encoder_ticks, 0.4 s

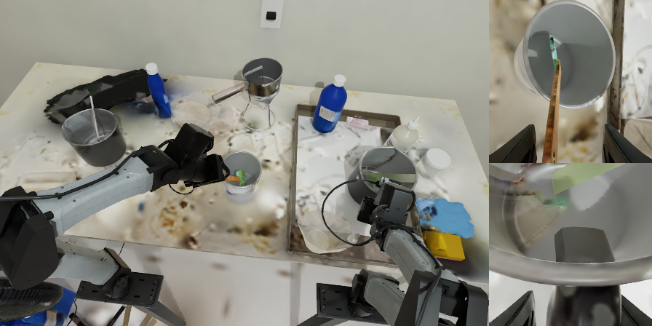R joints -10 61 16 -3 6 1, 261 -386 91, 64 -25 -73, -30 -95 6, 50. L joints -36 78 56 -30 5 -47, 277 74 198, 43 -44 -79, 0 -87 49, 47. Camera -146 -8 888, 56 2 -83, 6 -100 2
1937,2738,2232,2014,2116,2063,50,1643,2941,2687,1708,2104,1518,47

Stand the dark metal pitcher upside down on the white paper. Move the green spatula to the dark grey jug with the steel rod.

1928,2744,2234,2015,2111,2060,50,1646,2948,2670,1711,2098,1525,46
